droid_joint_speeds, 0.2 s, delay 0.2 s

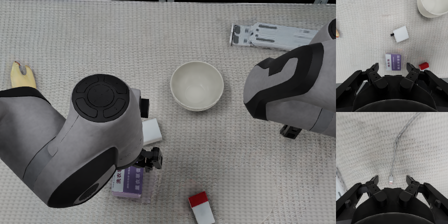R joints 9 18 -12 -146 14 163 44, 451 -292 28, 1 1 -100, -97 26 -1, 85. L joints -68 -7 40 -163 15 156 -82, 312 65 97, 1 1 -100, -7 -100 -1, 85. Camera 108 -22 859, 38 0 -92, 1 -100 0

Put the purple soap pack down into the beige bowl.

[0.00, 0.01, 0.00, 0.00, 0.00, 0.00, 0.00, 0.00, 0.00, -0.01, -0.01, 0.01, 0.01, -0.02, -0.01, 0.00]
